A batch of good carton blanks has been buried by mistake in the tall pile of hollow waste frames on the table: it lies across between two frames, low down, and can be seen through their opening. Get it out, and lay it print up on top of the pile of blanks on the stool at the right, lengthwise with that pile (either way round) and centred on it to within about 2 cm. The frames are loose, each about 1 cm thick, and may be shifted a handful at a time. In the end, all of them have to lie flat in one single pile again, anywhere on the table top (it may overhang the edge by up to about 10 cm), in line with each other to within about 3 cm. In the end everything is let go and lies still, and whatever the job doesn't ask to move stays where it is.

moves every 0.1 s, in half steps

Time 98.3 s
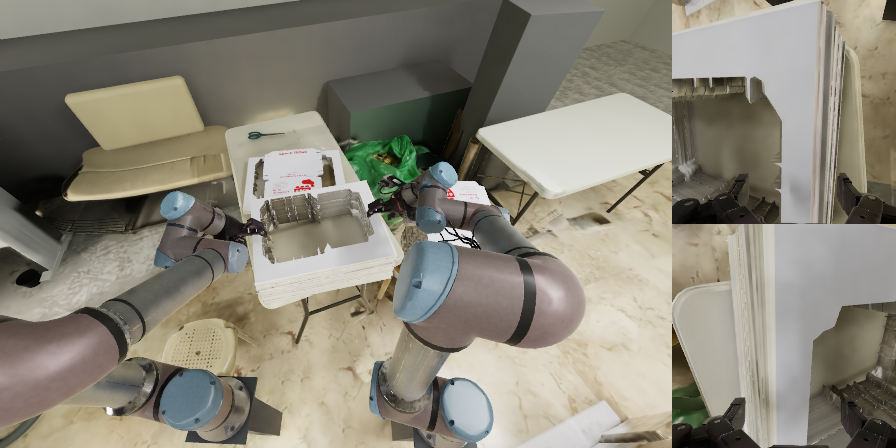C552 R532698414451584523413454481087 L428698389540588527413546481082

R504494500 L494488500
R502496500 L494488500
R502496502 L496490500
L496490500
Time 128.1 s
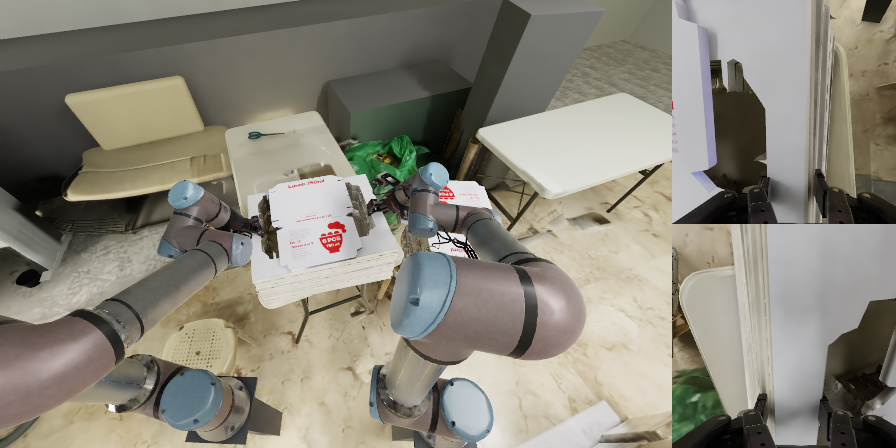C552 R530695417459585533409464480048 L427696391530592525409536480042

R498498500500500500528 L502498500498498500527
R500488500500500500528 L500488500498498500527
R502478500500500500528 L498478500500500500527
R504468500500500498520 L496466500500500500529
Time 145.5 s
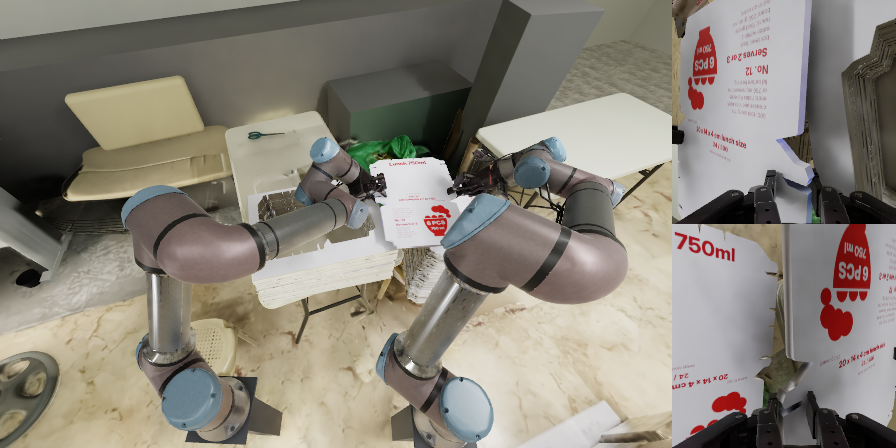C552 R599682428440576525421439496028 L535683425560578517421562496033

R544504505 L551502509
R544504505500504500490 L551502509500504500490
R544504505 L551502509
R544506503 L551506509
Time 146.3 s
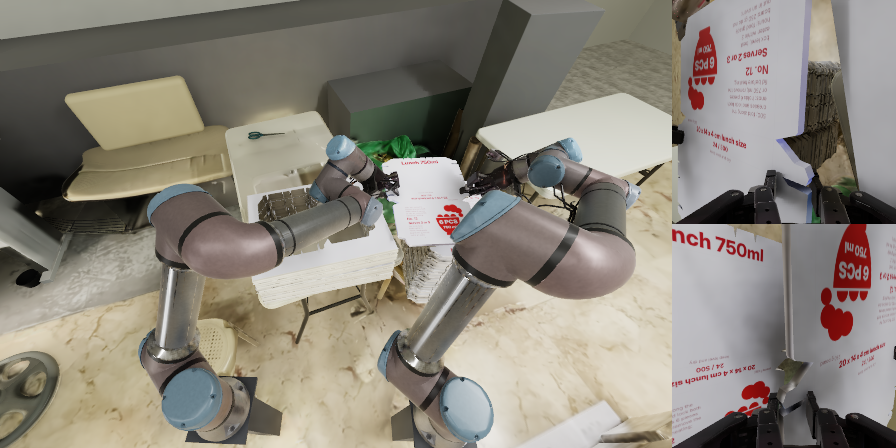C552 R610683430440576527421439498028 L547684427561578516421562498033

R542520503498502502490 L549518509
R540522503 L548522507
R540526503 L548524507
R538528503498502500490 L546526507500502500490
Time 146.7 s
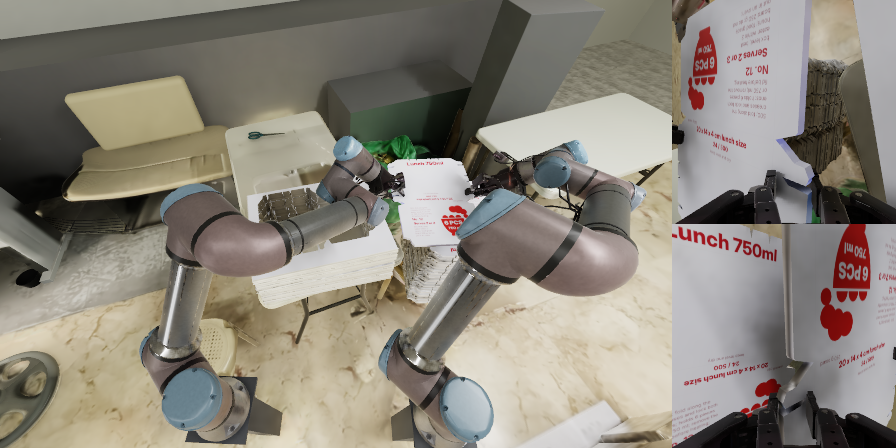C552 R615685430440576527421439499028 L552686429561578515421562498033

R538530503 L546528507
R538530503 L546528507500504500490
R538530504500502500490 L546528507
R538530504 L546528507
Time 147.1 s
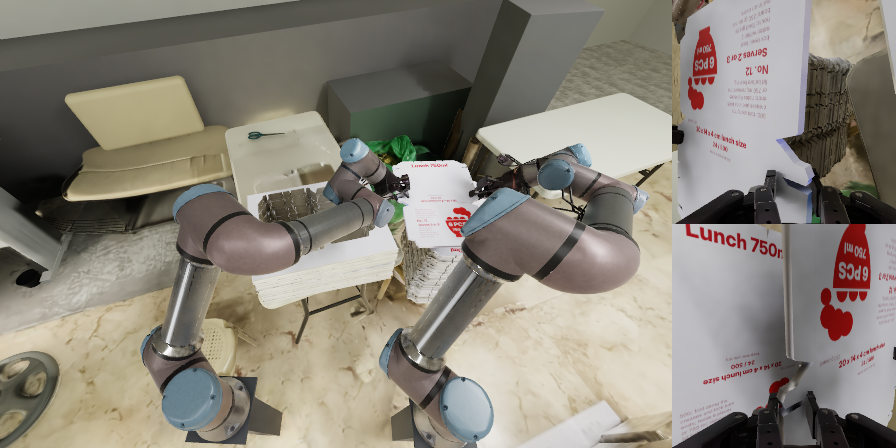C552 R620689431441576527421439499028 L557690430561578514421562499033

R538530504 L546530507
R538530503500502500490 L546530507
R538532503 L546530507
R538532503500504502490 L546530507500502500490
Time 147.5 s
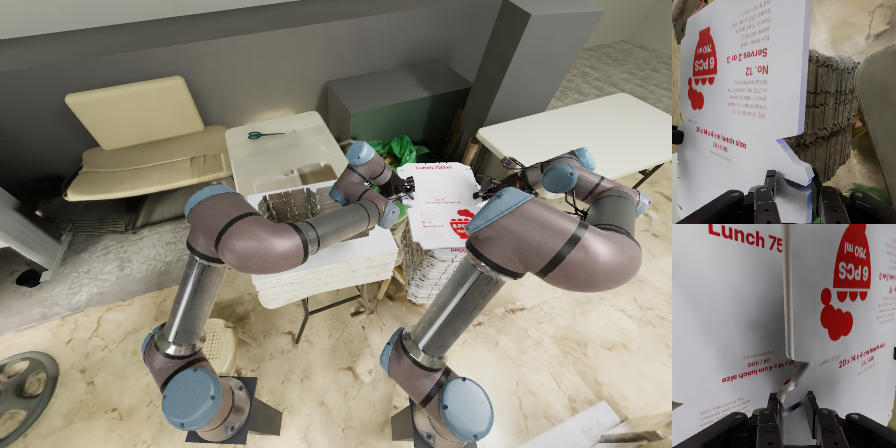C552 R625692431441576528421439500028 L562693431561578514421562500033

R536532502 L544530507
R536532504 L544530507500504500490
R536530504 L544530507
R536530504 L544528507
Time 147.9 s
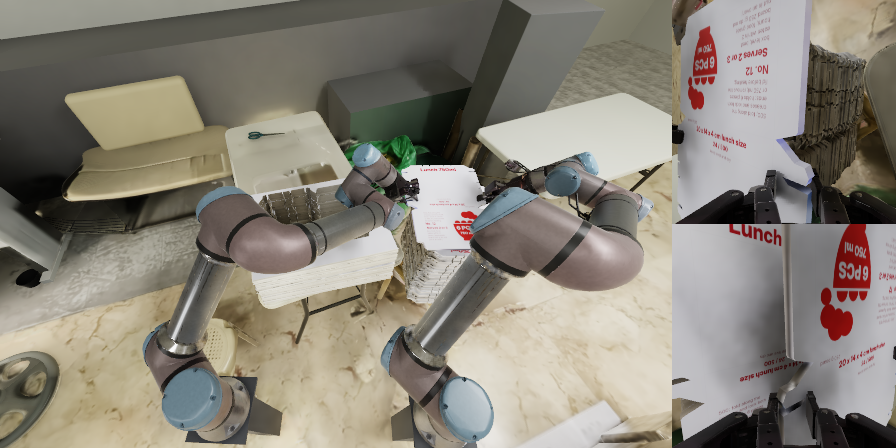C552 R630695432441576529421439501028 L566696432561578513421562500033

R538530504498502500490 L546530507
R538530504 L546530507
R538532503 L544530507500504500490
R538532503 L544530507
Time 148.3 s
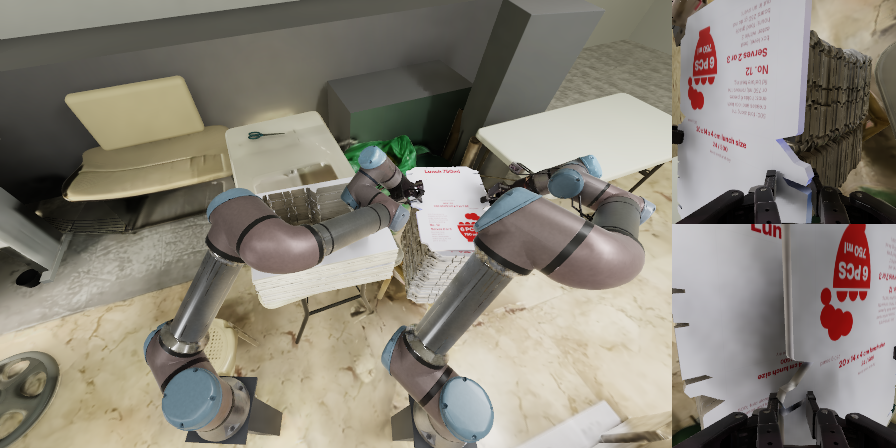C552 R635699432442576529421439502028 L571700433561578513421562501033

R538532503500502500490 L544530507
R538532503 L544530505
R536530502 L544530505
R534530504 L542528505
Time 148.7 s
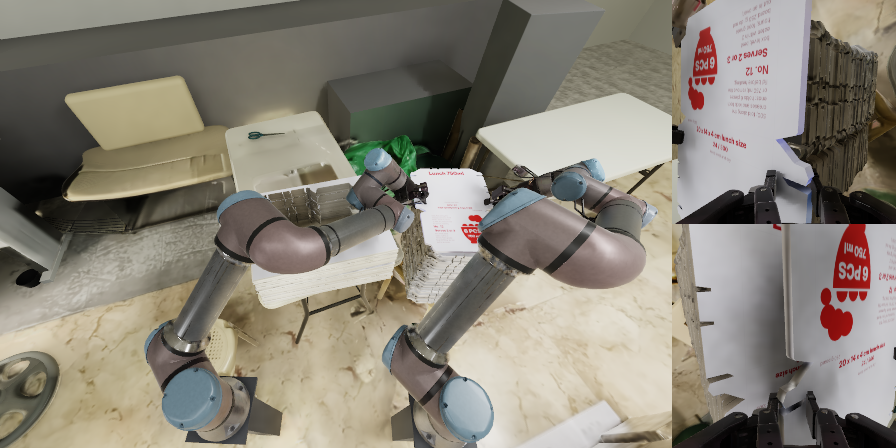C552 R639702432442576530421439502028 L576703434562578512421562502033

R532528504500502502490 L538526504500502500490
R528526502 L536524504
R526524502 L532522504
R524522502 L530520504
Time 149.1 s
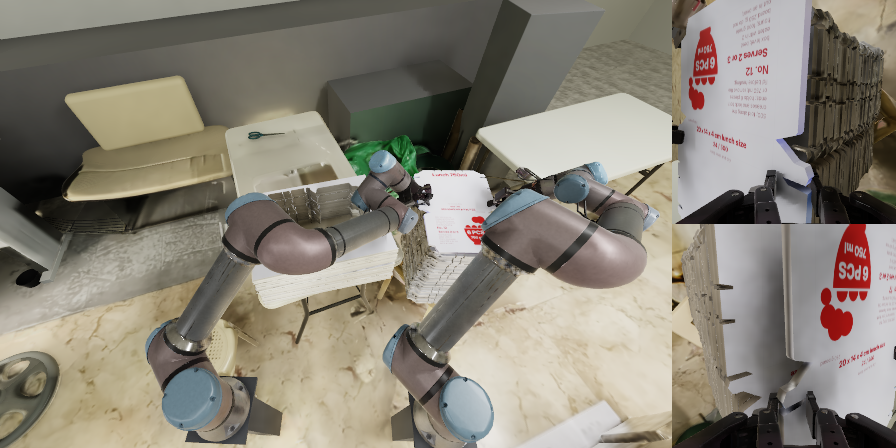C552 R643705433442576530421439503028 L580706435562578512421562503033

R520520501 L526520504
R518518501 L524518502
R516516501498502500490 L522518501500502502490
R514516501 L520516501
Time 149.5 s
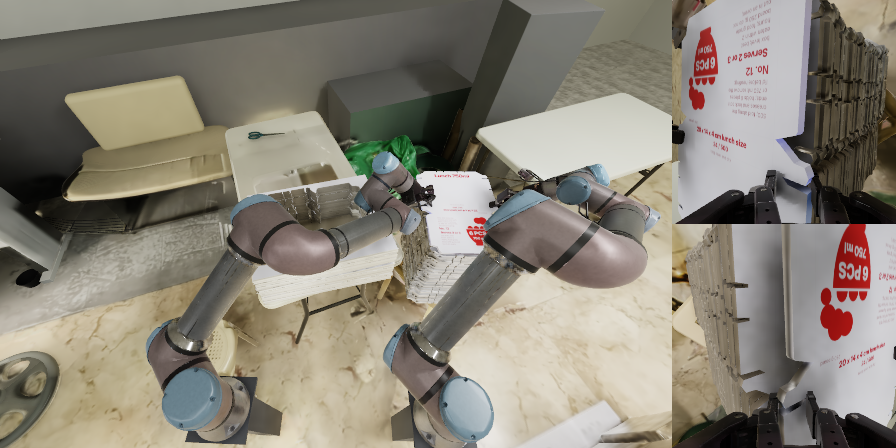C552 R646706433442576530421439503028 L582707435562578512421562503033

R512514501 L518514501
R510514501 L516514501
R508514501 L514514499
R506514500 L512514499
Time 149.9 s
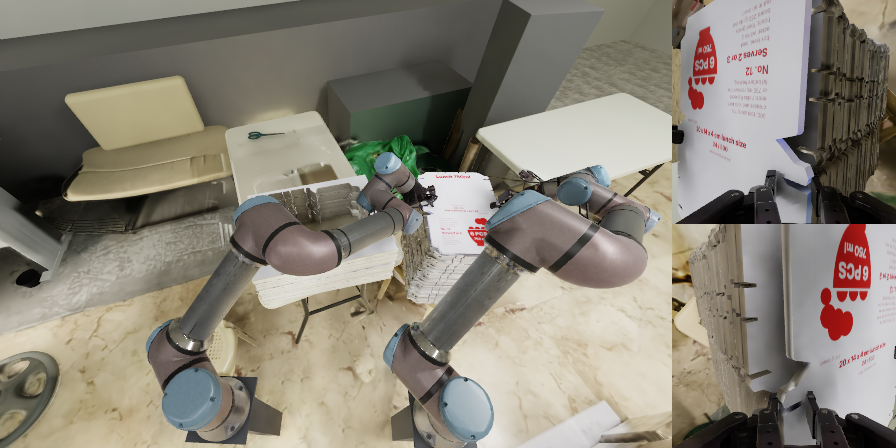C552 R647708433443576531421439504028 L584708436561578511421561503033

R504514500 L510514499
R504512500 L510514499
R504512500 L510514499
R504510500 L510512499
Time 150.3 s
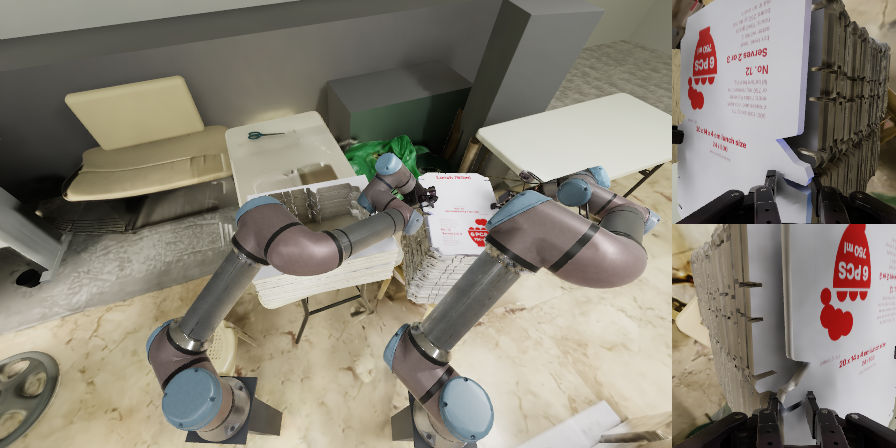C552 R648709433443576531421439504028 L585710436561578511421561503033

R504510500 L508512499
R502510500 L508512499
R502510500 L508512499
R502510500 L508512499
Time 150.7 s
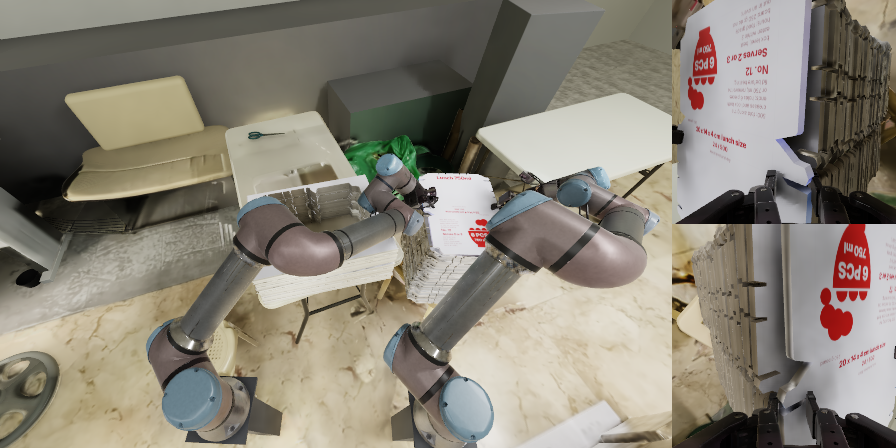C552 R649710433443576530421439504028 L585710436561578511421561503033

R502510500 L508512499
R502510500 L508512499
R502510500 L508512499
R502510500 L508510499
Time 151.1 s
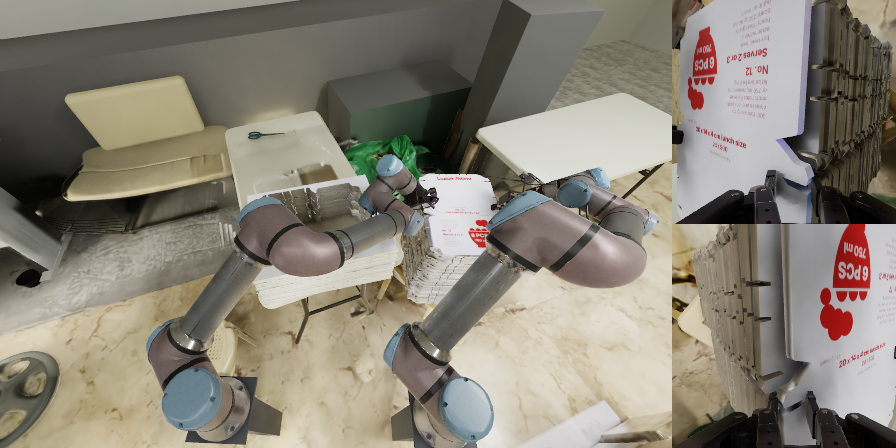C552 R649710433443576531421439504028 L586711436561578511421561503033

R502508500 L508510499
R500508500 L506508498
R500506500 L506506498
R498504500 L504506498
R498504500 L504504498
R498504500 L504504498
R498504500 L504504498
R498504500 L504504498
R498504500 L504504498
R498504500 L504504498
R498504498 L504504498
R498504498 L504504498
R498504498 L502504498
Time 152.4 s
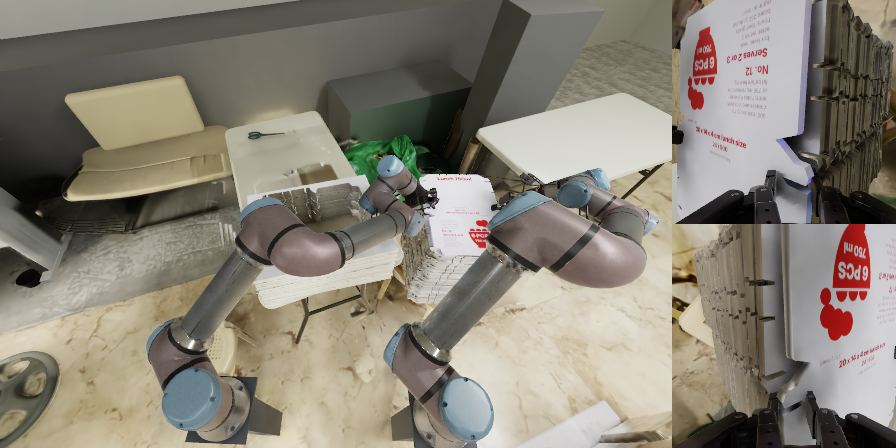C552 R650711434443576531421439504028 L586712436561578511421561503033

R502502498500500502524 L498502498500502500520
R506500498500500502524 L492502497500502500520
R518496497500500502524 L482498499500502500520
R526494500500500500525 L472494500500500500520
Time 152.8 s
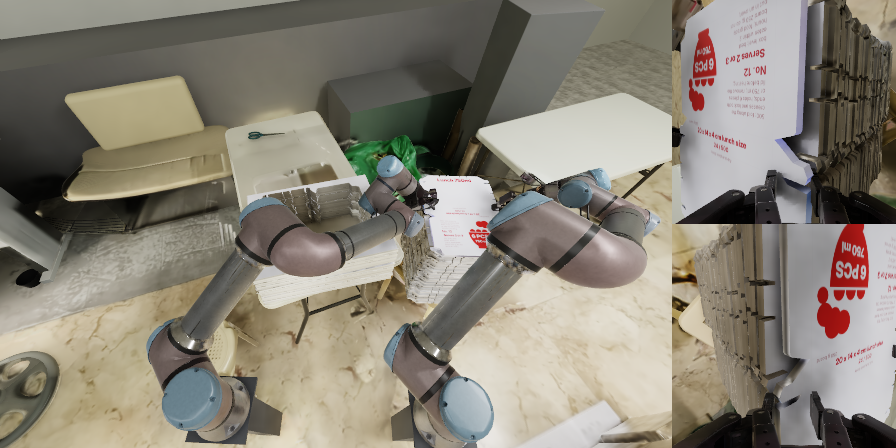C552 R650710434442576531421439504043 L586712436561578510421561504040

R524496498500500500516 L474492502500500500520
R522488497 L476480502
R518480497 L480476503
R514472497 L484468503
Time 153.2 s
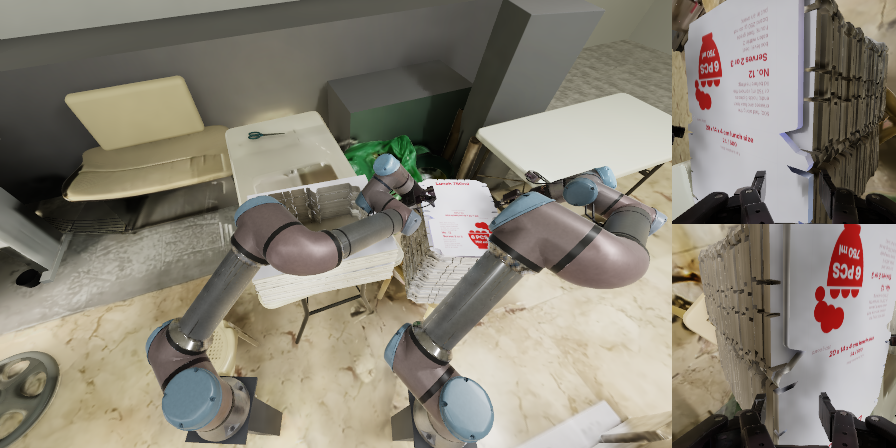C552 R653708434443576531421439503052 L583710436562578511421562504053

R510466497 L486462501
R508462497 L488460501
R508458497 L490458501
R508454497 L490456501
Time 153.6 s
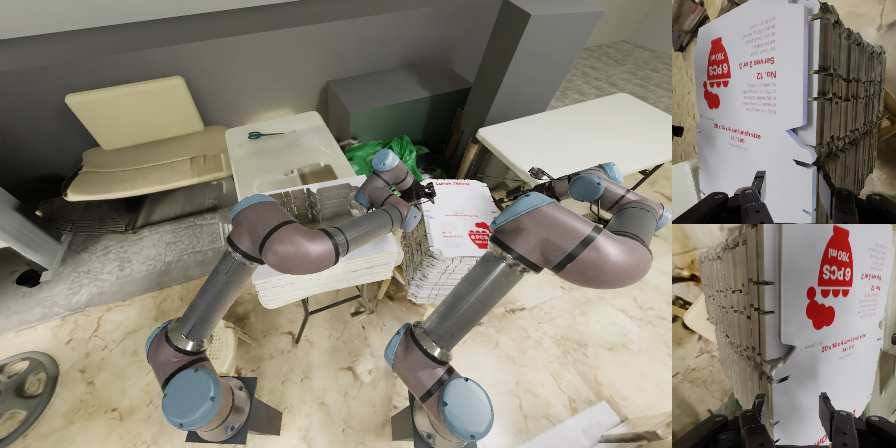C552 R654704434442576531421438504052 L582705436562578510421562504053

R508454497 L492454503
R506466496 L492462503
R504476496 L494474504
R502486496 L496484502
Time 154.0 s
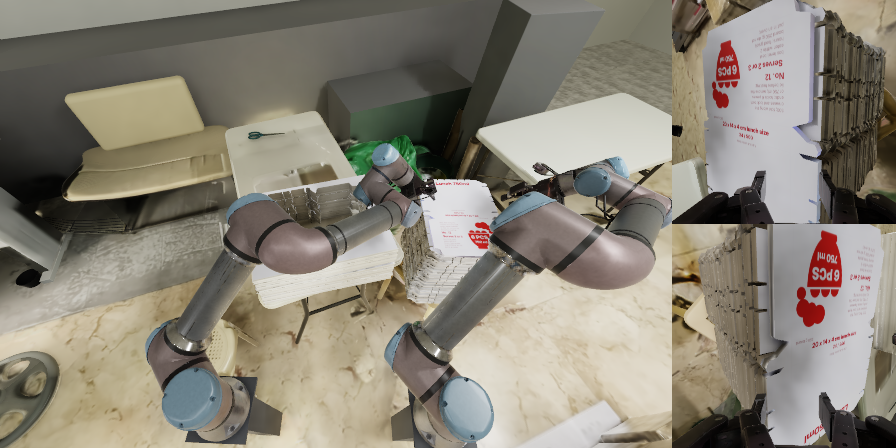C552 R655700434442576531421438504052 L581701436562578510421562504053

R500494498 L496492502
L498496502
hold
hold
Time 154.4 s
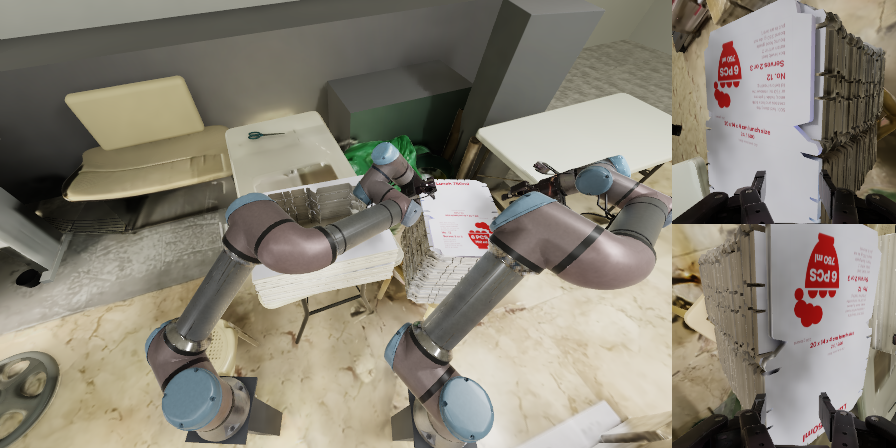C552 R655699433442576531421439504052 L581700436562578510421561504053

hold
hold
hold
hold
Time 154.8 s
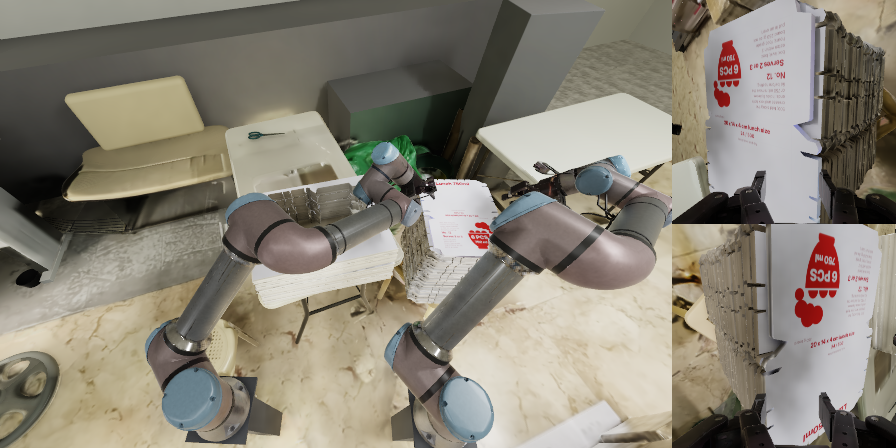C552 R655699433442576531421439504052 L581700436561578511421561504053

hold
hold
hold
hold
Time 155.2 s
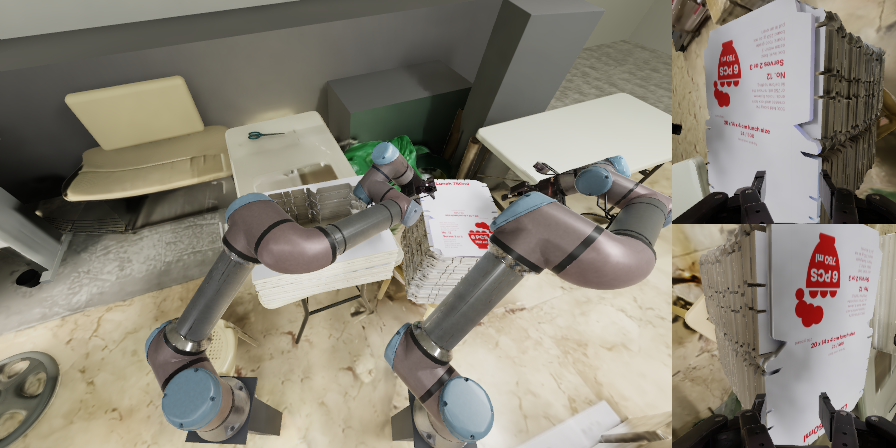C552 R655699433442576531421439504052 L581700436561578511421561504053

hold
hold
hold
hold
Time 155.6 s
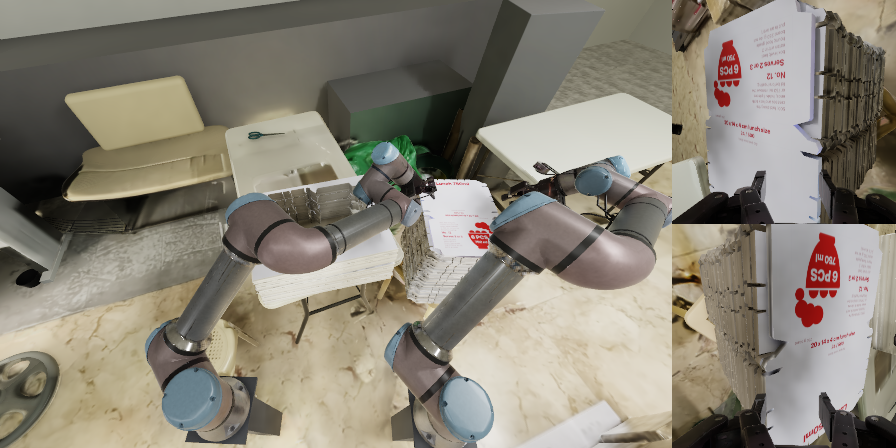C552 R655699433442576531421439504052 L581700436561578511421561504053

done
